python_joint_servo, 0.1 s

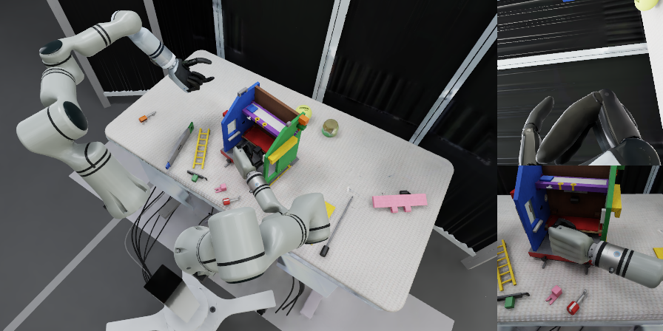R joints 53 -113 3 -56 -99 58 -94, 432 13 61, 86 -5 -51, 3 100 -5, 17, tips -15 99 106, -32 116 132, -29 87 77, -41 86 60, -60 81 54. L joints -37 -72 -78 -61 -103 68 60, 518 271 235, 87 -49 7, 12 7 -99, 69, tips 22 82 126, 43 139 142, 36 84 80, 48 85 63, 64 81 53. Camera -136 -338 976, 46 31 -83, 57 -82 0
right.servo_j([0.933, -1.979, 0.048, -0.981, -1.724, 1.021, -1.642])
right.gripper.move(0.017)
right.move_thumb(-0.015, 0.099, 0.106)
right.move_index(-0.032, 0.116, 0.132)
right.move_middle(-0.029, 0.087, 0.077)
right.move_ring(-0.041, 0.086, 0.060)
right.move_little(-0.060, 0.081, 0.054)
left.servo_j([-0.638, -1.262, -1.361, -1.065, -1.799, 1.181, 1.052])
left.gripper.move(0.069)
left.move_thumb(0.022, 0.082, 0.126)
left.move_index(0.043, 0.139, 0.142)
left.move_middle(0.036, 0.084, 0.080)
left.move_ring(0.048, 0.085, 0.063)
left.move_little(0.064, 0.081, 0.053)

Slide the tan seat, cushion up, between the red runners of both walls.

right.servo_j([0.933, -1.979, 0.048, -0.981, -1.723, 1.021, -1.644])
right.gripper.move(0.031)
right.move_thumb(-0.015, 0.098, 0.106)
left.gripper.move(0.075)
left.move_thumb(0.022, 0.082, 0.125)
left.move_index(0.043, 0.138, 0.142)
